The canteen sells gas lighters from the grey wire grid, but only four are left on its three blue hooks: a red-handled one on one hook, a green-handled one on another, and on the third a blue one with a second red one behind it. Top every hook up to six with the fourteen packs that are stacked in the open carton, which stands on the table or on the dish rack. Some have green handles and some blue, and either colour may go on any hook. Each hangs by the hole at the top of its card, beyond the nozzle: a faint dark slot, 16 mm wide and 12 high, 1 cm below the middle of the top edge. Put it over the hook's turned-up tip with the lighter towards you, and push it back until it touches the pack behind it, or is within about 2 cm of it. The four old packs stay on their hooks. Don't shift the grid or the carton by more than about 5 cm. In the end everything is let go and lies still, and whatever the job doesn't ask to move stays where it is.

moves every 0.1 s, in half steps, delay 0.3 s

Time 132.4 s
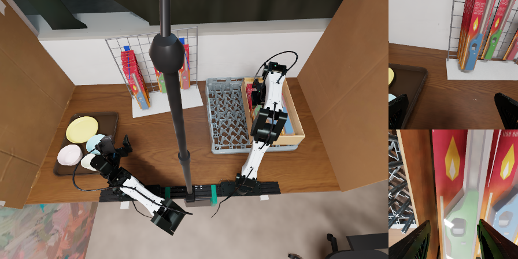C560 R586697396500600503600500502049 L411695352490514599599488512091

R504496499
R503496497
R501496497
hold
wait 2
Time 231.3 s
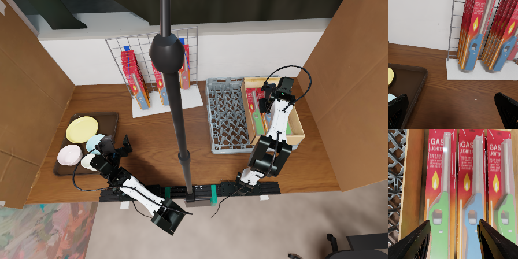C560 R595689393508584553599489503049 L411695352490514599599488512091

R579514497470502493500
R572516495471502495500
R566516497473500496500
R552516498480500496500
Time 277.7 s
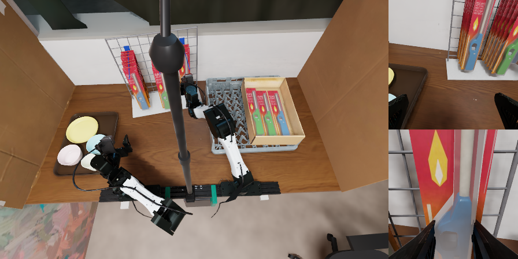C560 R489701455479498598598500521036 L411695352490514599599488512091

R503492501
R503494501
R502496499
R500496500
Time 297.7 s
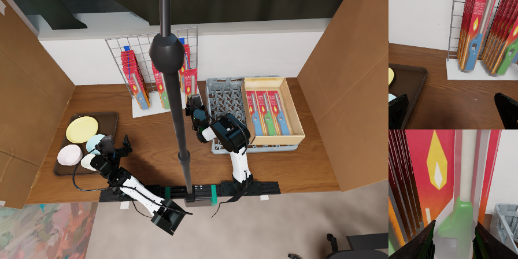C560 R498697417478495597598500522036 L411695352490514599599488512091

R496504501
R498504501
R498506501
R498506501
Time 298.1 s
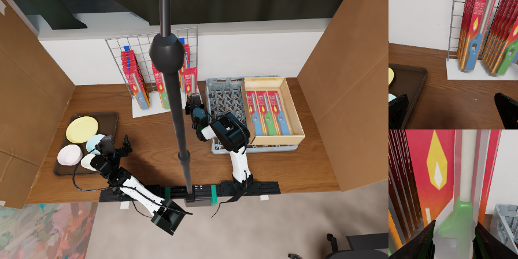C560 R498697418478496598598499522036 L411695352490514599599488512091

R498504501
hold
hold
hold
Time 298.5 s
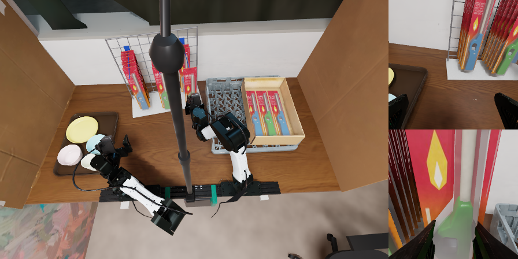C560 R498698418478496598598499522036 L411695352490514599599488512091

hold
R498500507
R498498513
R497500518
R498502520
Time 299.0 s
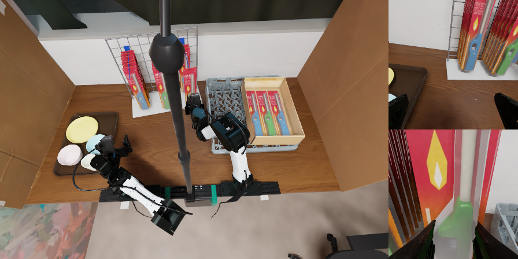C560 R498698419478497597598499522036 L411695352490514599599488512091

R496504518
R496504518
R494504519
R492502521
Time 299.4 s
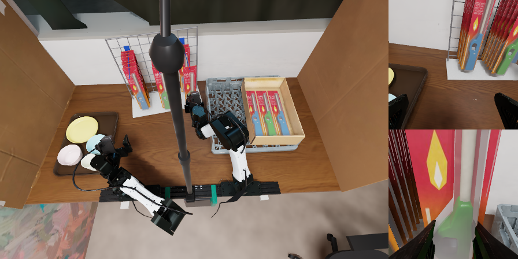C560 R498698422478497598598500522036 L411695352490514599599488512091

R492500528
R492500532503498501490
R488498546
R487500555
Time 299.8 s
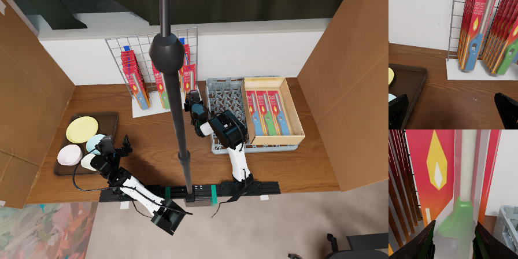C560 R497699425478497598598500522036 L411695352490514599599488512091

R482500565
R483498564501498502490
R486498547
R490498539
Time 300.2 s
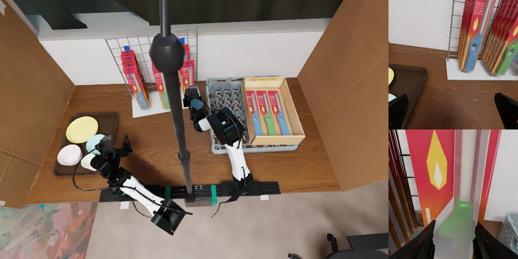C560 R495700434478497598598500522036 L411695352490514599599488512091

R489498537
R489500535
R492500528
R492502521
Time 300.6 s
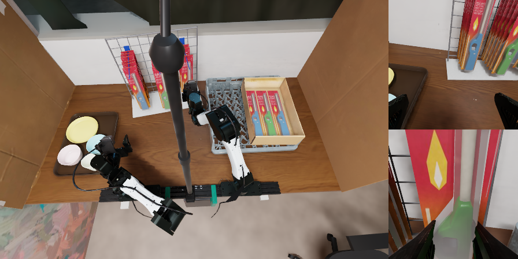C560 R493700443478497597597500522036 L411695352490514599599488512091

R496502518
R496502518498500501490
R497502518
R498500513
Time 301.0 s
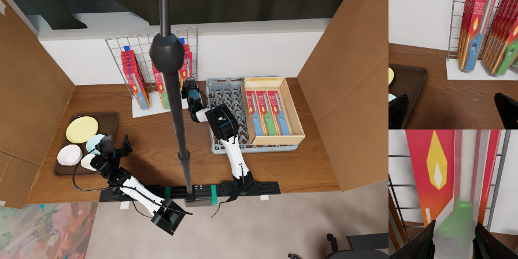C560 R492700448477496597597501523036 L411695352490514599599488512091

R498494507502502499490
R499492503
R500494500
R500494500
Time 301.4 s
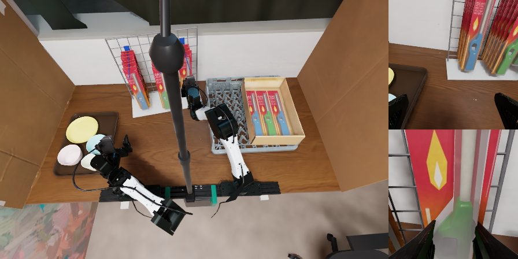C560 R491700451478497597597501522036 L411695352490514599599488512091

R499494498
R499494498
R499494498
R499494498
R499494498
R499494498
R500494500
R500494500
R500494500
R502494499
R502494499
R502494499
R500494500
R500494500
R500496500
R500494500
R500496500
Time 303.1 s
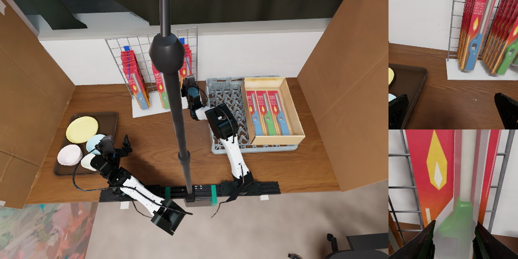C560 R491700451478498598598500522036 L411695352490514599599488512091

R500496500
R500496500
R500496500
R500496500
R500496500
R500496500
R500496500502498499515
R500496500502498499515
R497496499502498499513
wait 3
R499480465503500503500
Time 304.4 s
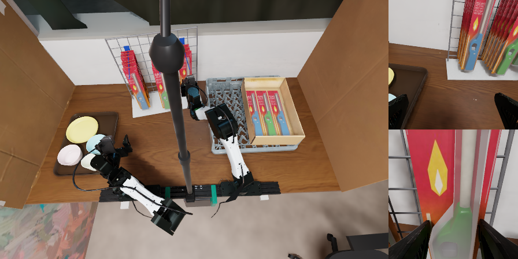C560 R491700451478497598598500522049 L411695352490514599599488512091

R499456429508500506500
R516468408503500503500
R526494407496500499500
R537526420488502496500
R558544439483504493500
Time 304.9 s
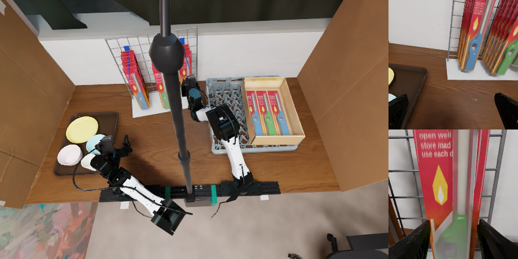C560 R492693446478491597597502522049 L411695352490514599599488512091

R569544448481506494500
R579536453481506494500
R564530470484504495500
R564530470484504495500
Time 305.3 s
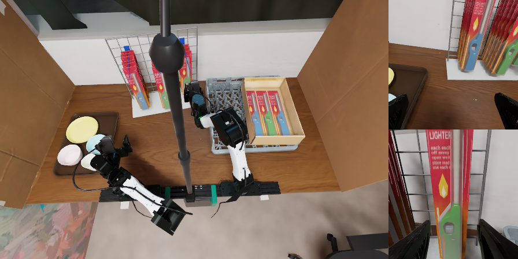C560 R497691433477493597597501523049 L411695352490514599599488512091

R565536462481502494500
R577538451479502492500
R583530451480502492500
R581528452480502492500
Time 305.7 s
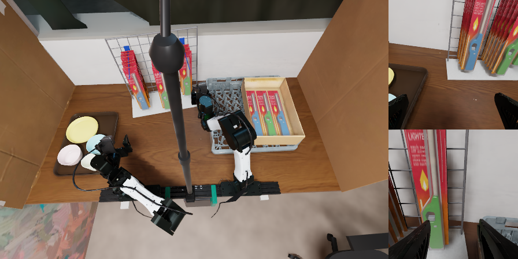C560 R508691428481499598598499519049 L411695352490514599599488512091

R577530453480502490500
R575532454478502490500
R575534454477502489500
R575534454480502490500
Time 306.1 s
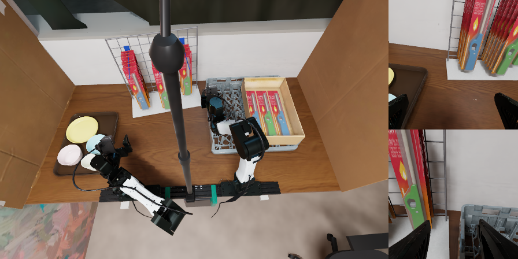C560 R522690422485507599599497516049 L411695352490514599599488512091

R575534452478502490500
R575536452475502489500
R573534455478502490500
R571522460480502490500
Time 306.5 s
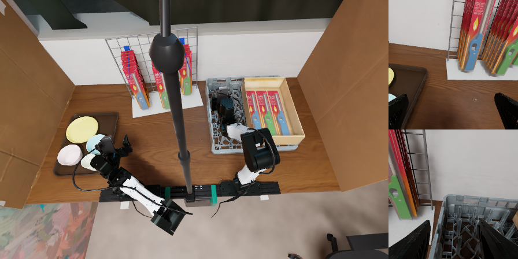C560 R536689415489515598599494512049 L411695352490514599599488512091

R570518464478504490500
R570510468478504490500
R572500474480504492500
R574488482480502492500
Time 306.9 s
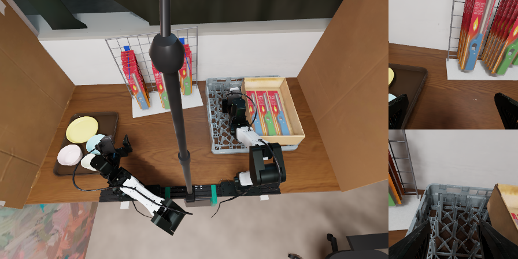C560 R550688409495525597599490508049 L411695352490514599599488512091

R573484486480502492500
R573494491477502493500
R571508491470502493500
R558516496473502494500
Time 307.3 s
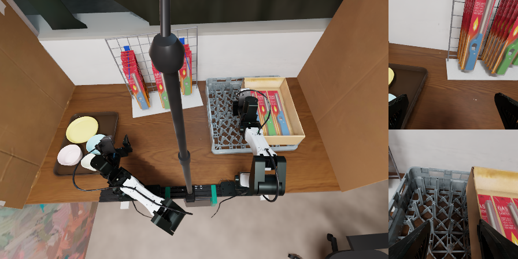C560 R564688404502538592599487504049 L411695352490514599599488512091

R559526501469502496500
R568538501461502498500
R558534504468502498500
R561528507470502497500
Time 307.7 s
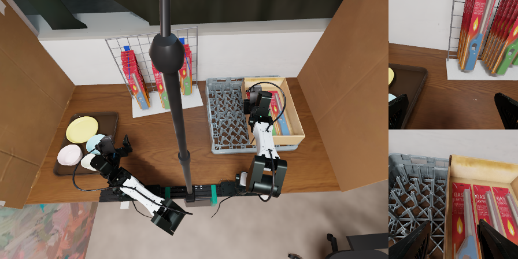C560 R577686401508551586599483501049 L411695352490514599599488512091

R566528503463502497500
R561528505468504498500
R565530506468504498500
R573534503461506496500
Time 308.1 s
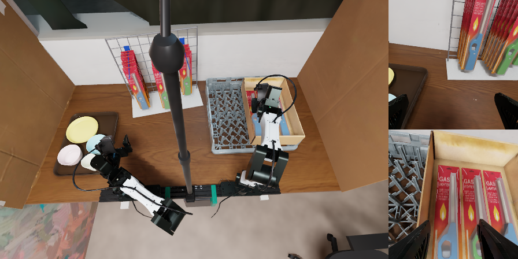C560 R588689400511566574598482500049 L411695352490514599599488512091

R565532504467506496500
R570534506465506495500
R577538502457506497500
R565536506468506498500
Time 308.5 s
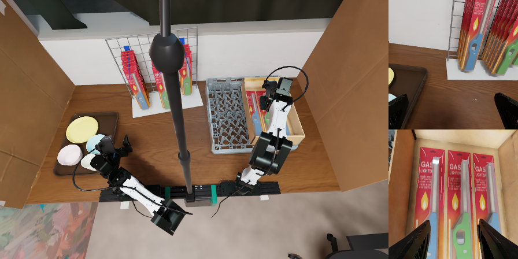C560 R598690401514578561598482501049 L411695352490514599599488512091

R565540506467504496500
R559538501464504499500
R561538505466504499500
R556544503468504498500
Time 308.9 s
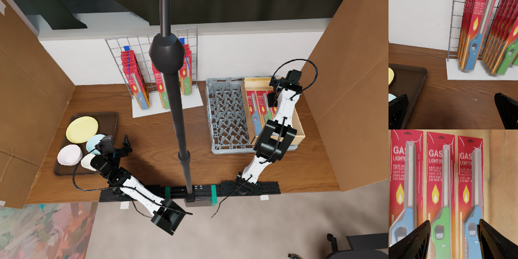C560 R608692401516587546598481501049 L411695352490514599599488512091

R547542501470504499500
R543538503473504501500
R538538500477504501500
R529538499482502502500
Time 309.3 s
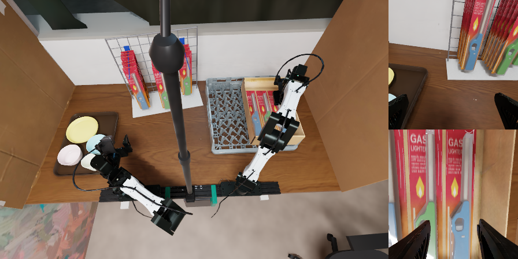C560 R616693402517593533598481502049 L411695352490514599599488512091

R522538497482502502500
R520538497480502504500
R523542499478504505500
R523546499481504506500
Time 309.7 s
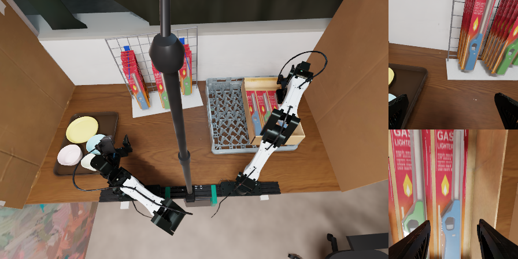C560 R620694403518595525598481503049 L411695352490514599599488512091

R520544496481504506500
R516540492482504508500
R513536494485502505500
R511538496487502504500
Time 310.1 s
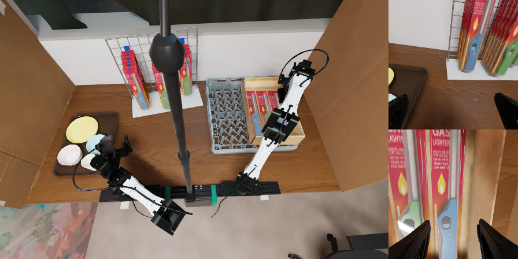C560 R623695403516597520598483503049 L411695352490514599599488512091

R508538493487502504500
R506538494489502504500
R506540494489502506500
R506540492489502506500
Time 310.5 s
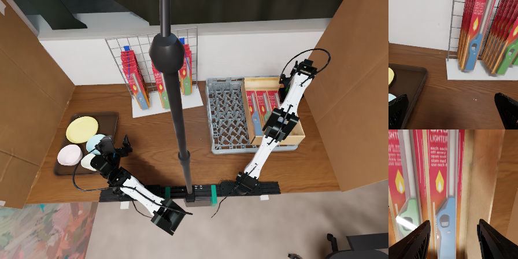C560 R624695403515597517599484503049 L411695352490514599599488512091

R504538494489502506500
R502528493491500503500
R499514496
R499502496
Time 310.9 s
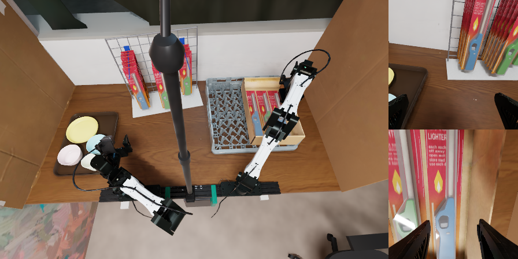C560 R624697403515598515599485503049 L411695352490514599599488512091

hold
hold
hold
R492508477492504507500
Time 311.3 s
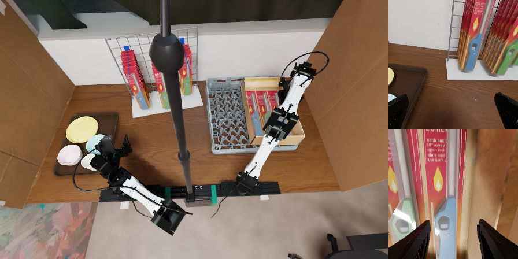C560 R625700403514598512599486503049 L411695352490514599599488512091

R486514452484508514500
R492542458484508514500
R500564475487508511500
R501544489496504506500
R497528497499504503500
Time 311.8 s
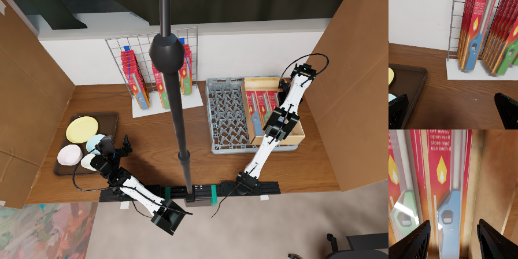C560 R623702398510599505599490503049 L411695352490514599599488512091

R501524502
R500512500
hold
R497488499
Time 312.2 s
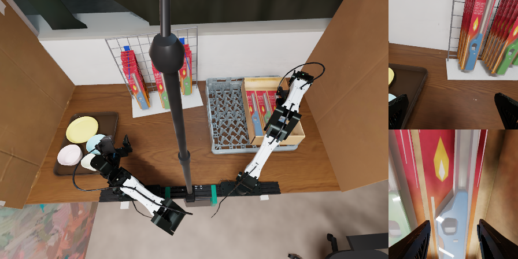C560 R624712396506600499600494502049 L411695352490514599599488512091

R499484503
R498484501
R498482501
R500482500
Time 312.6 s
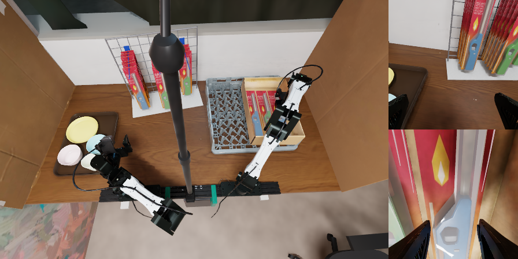C560 R624715396505600498600495502049 L411695352490514599599488512091

R501484502
R500502500
R500518500501500502500
R499528498497498503500
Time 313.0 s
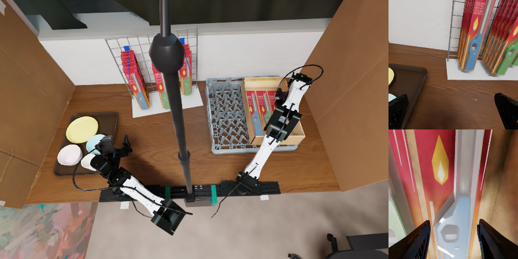C560 R624714396506600499600494501049 L411695352490514599599488512091

R499532498497496503500
R500528500
R497522499
R500514500
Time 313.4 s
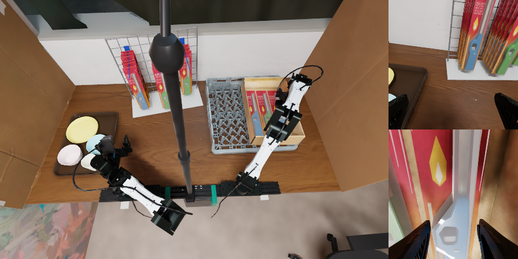C560 R624715396507600500600493501049 L411695352490514599599488512091

R500512500499500503500
R498512501499500503493
R497512499499498503493
R497512499
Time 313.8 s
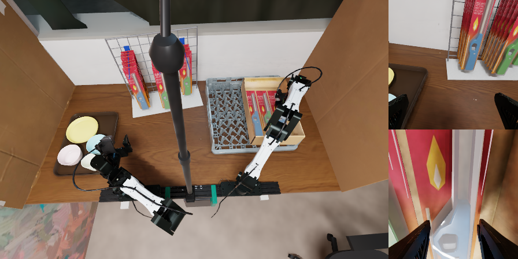C560 R624717396507600500600493500049 L411695352490514599599488512091

R497508499
R498506501
R499506503
R498504501500500500460
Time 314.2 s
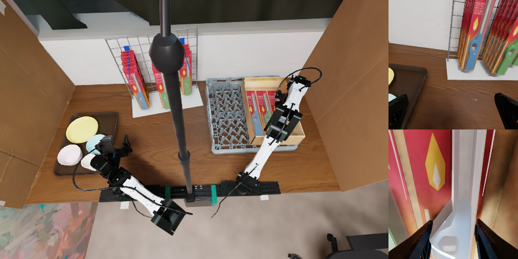C560 R624718396506600500600494500043 L411695352490514599599488512091

R500504500500500500460
R500504500498500501464
R500504500498500501464
R500504500498500501464
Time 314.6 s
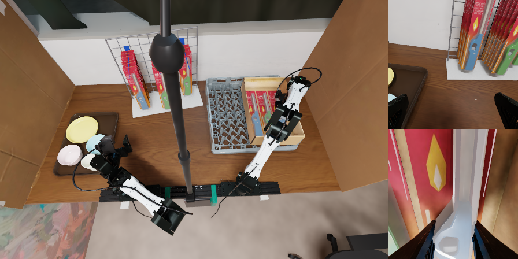C560 R624718396506600500600494500037 L411695352490514599599488512091

R501502502494500502490
R504498505491500505490
R504478507493500504490
R504464507
R504434505510500492490
R504408507522500484490
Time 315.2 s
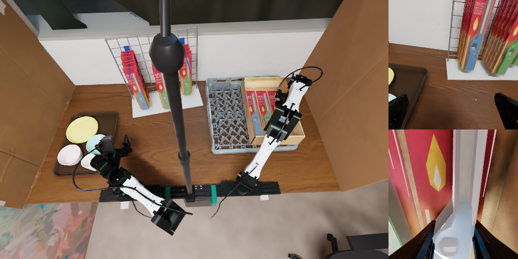C560 R624717396504600497600496500037 L411695352490514599599488512091

R503394503524500484490
R499382498524500484490
R503396497520500485490
R508410497518500484490
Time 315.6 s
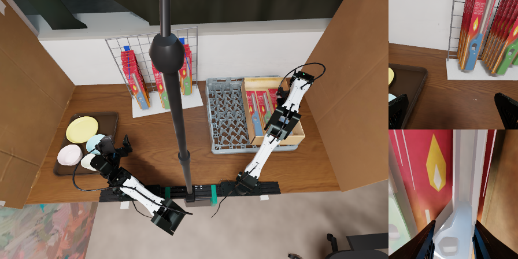C560 R624711396505600499600495500037 L411695352490514599599488512091

R511414503519500481490
R513412506523500480490
R506418500520500483490
R502428493516502486490
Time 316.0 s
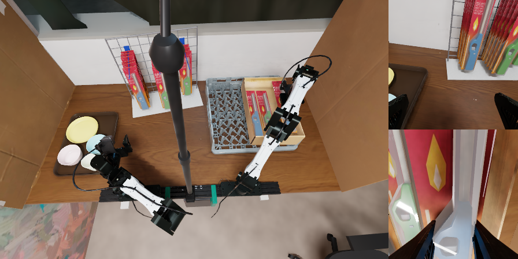C560 R624700397510599506599490500037 L411695352490514599599488512091

R474422504523500488490
R447414518531498492490
R423416511525498500490
R406424508521498506490
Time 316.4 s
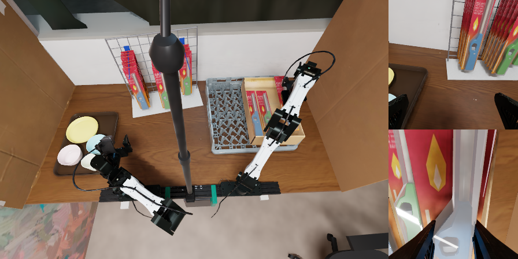C560 R625693397514598513599486499037 L411695352490514599599488512091

R404438502516502511490
R428454499512504511490
R427456501514504510490
R419456504518504511490
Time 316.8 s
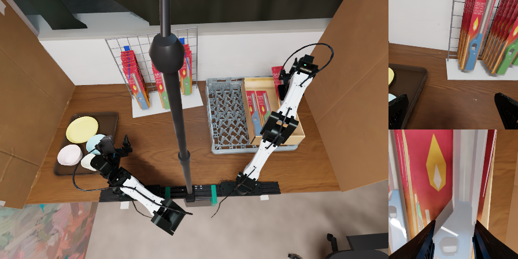C560 R615683399516596524599484500037 L411695352490514599599488512091

R405452506522502510490
R428454505520504508490
R428460499520504508490
R423472498521504508490
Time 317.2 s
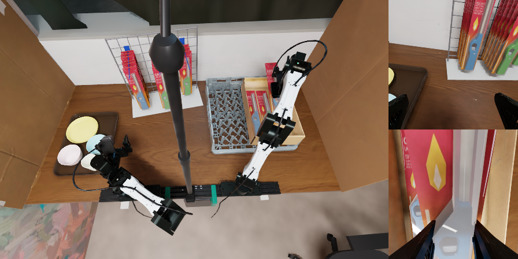C560 R604679400511595529599489500037 L411695352490514599599488512091

R405474494522502510490
R425470491518504509490
R430470492520506508490
R427476495525508504490
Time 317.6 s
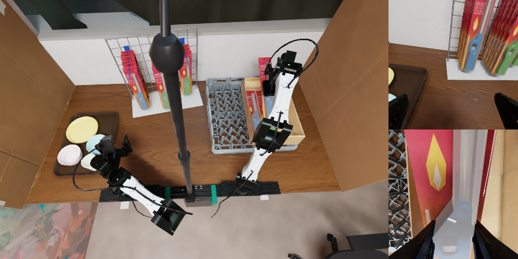C560 R593676402508592538600491500037 L411695352490514599599488512091

R415482492525506504490
R412480489527506504490
R418482489529508505490
R417486490527508506490
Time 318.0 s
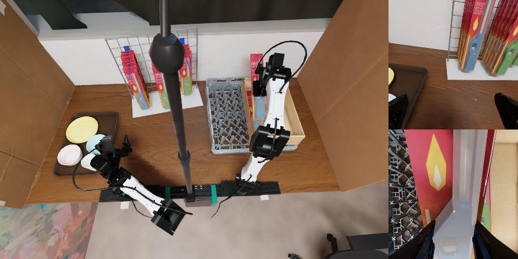C560 R580674402505587548600494500037 L411695352490514599599488512091

R417492490527508506490
R419494491531508504490
R423498490531508504490
R425498489531508504490
